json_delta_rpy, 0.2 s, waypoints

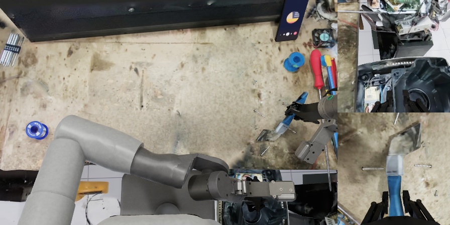R 345 -365 65, 13 17 -98, 38 90 21, 24. L 120 -267 49, -13 -69 -71, -99 5 13, 16. Camera 163 -5 866, 23 0 -97, -1 -100 0

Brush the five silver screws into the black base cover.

{"right": {"position": {"x": -0.8, "y": -0.2, "z": -1.3}, "rotation": {"roll": 0.0, "pitch": 0.6, "yaw": -0.9}, "grip": 0.00}, "left": {"position": {"x": 0.5, "y": -0.3, "z": 0.9}, "rotation": {"roll": -0.6, "pitch": 0.4, "yaw": -0.2}, "grip": 0.00}}
